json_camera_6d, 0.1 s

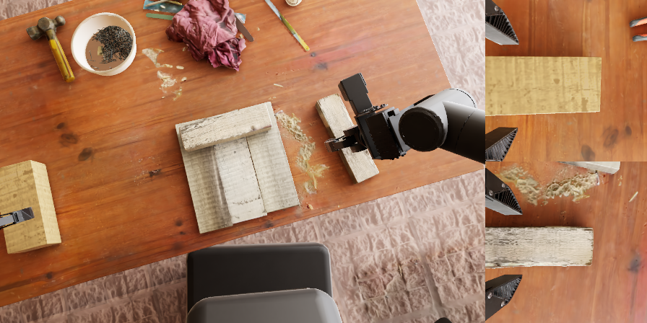R 265 -64 921, -3 -3 100, 91 -41 2, 85. L -540 132 861, -2 -3 100, 96 -28 1, 108. Camera 945, -4 -17 -98
{"right": {"position": [0.265, -0.064, 0.921], "rotation": [-0.404, -0.914, -0.038, 0.914, -0.405, 0.019], "gripper": 0.085}, "left": {"position": [-0.540, 0.132, 0.861], "rotation": [-0.276, -0.960, -0.037, 0.961, -0.277, 0.007], "gripper": 0.108}}

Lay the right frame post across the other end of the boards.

{"right": {"position": [0.265, -0.062, 0.934], "rotation": [-0.405, -0.914, -0.036, 0.914, -0.405, 0.022], "gripper": 0.085}, "left": {"position": [-0.540, 0.132, 0.861], "rotation": [-0.277, -0.960, -0.036, 0.961, -0.278, 0.007], "gripper": 0.108}}
